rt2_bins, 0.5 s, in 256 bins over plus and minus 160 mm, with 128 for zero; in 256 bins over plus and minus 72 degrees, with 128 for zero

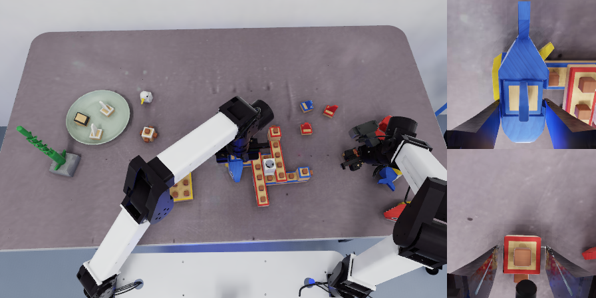R 354 -391 27, 37 15 -92, 37 -93 0, 43. L 325 -38 63, 0 0 -100, 10 -99 0, 40. Camera 2 5 866, 41 -1 -91, 0 -100 1

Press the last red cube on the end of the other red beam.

0 128 128 130 128 127 128 255 128 128 128 128 128 128 255
